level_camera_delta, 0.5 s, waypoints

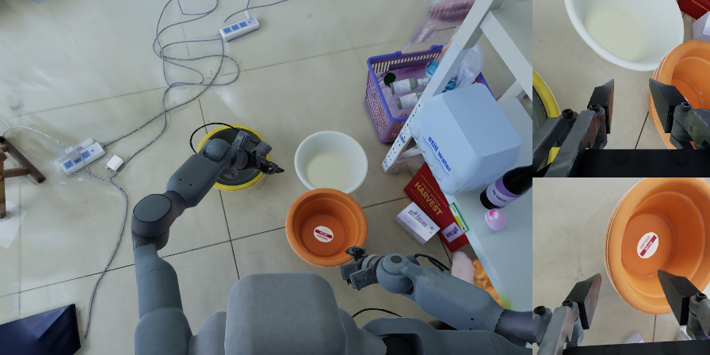R 272 1320 308, -20 92 34, -32 -39 87, 57. L 48 1345 652, 68 71 18, 60 -40 -69, 34. Camera 1576, 0 91 42, 100 0 0

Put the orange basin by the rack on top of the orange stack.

done
